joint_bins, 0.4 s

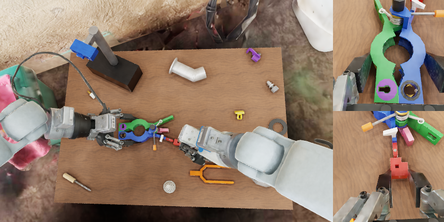R joints -31 27 -60 100 32 -8 -11, 286 -143 118, 20 56 -80, 94 -33 1, 21. L joints 53 -55 19 -83 -3 4 42, 318 -20 113, 6 -76 -64, -100 -8 0, 63. Camera 147 -199 967, 26 11 -96, 3 -99 -11

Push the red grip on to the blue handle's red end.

128 130 128 125 127 132 126 17 128 128 128 128 128 128 128 124
